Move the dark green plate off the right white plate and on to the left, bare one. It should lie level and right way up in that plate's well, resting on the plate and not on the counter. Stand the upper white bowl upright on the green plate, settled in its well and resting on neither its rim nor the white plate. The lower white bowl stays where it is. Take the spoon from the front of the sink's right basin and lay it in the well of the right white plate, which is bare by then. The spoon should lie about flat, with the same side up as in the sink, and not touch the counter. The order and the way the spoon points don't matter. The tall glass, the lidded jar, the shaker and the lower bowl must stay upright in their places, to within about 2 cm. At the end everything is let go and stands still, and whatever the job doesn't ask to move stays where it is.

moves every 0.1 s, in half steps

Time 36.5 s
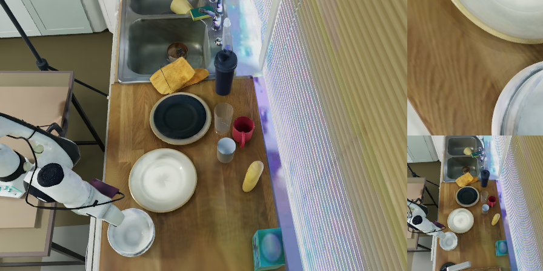C562 R428781317525596487587472459033e319666368

R505520511
R505522511
R503518512
R501512511
R501508511
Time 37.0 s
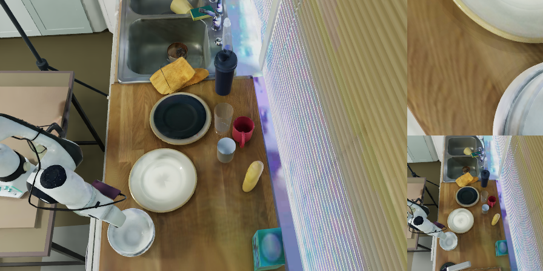C562 R429783317525596487587472459033e321666368

R501504511
R501502511
R499502512
R500502513
R500502513
R500502513
R500502513
R499502512
R499502512
R497502508
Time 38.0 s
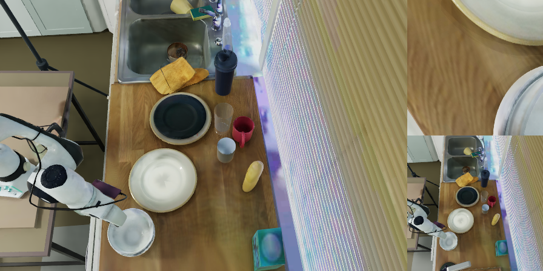C562 R429783318525596488587472459033e321666368

R496502506
R496502506
R496502506
R496502506
R498500505
R497500504
R497498504
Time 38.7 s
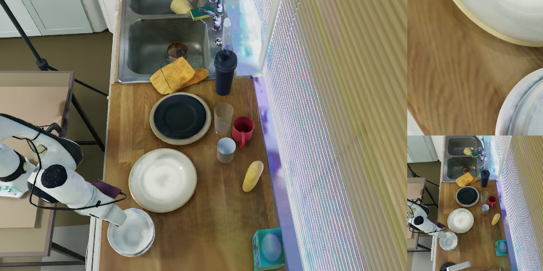C562 R429784318525596488587472459033e321666368

R499498503
R499498503
R499498503
R499498503
R499498503
R499498503501500502466
R498498501501500502466
R498498501501500502481
R498496501501500502493
